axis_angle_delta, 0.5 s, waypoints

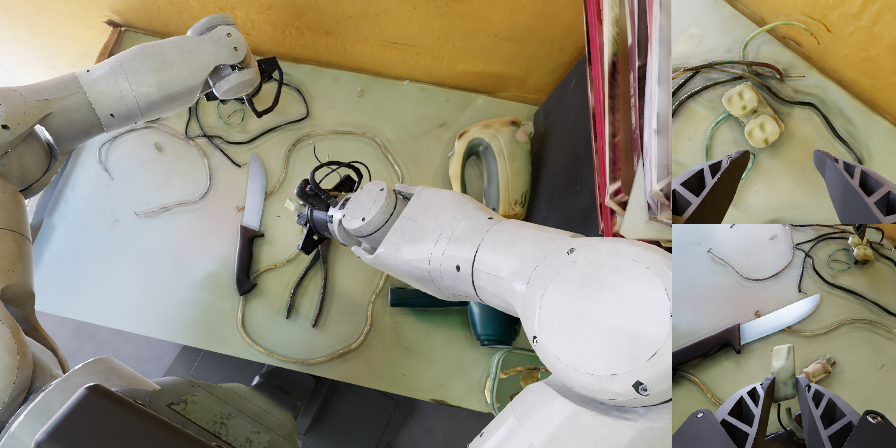R 350 77 102, 7 60 -79, 99 -12 0, 18. L 545 302 67, 34 22 -92, 75 -65 12, 53. Camera 174 -69 842, 24 11 -97, 42 -91 0

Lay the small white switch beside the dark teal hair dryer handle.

right gripper: 0.0
left position: 0.3 0.8 -2.5; rotation: 0.42 0.19 0.89 19.6; gripper: 5.4
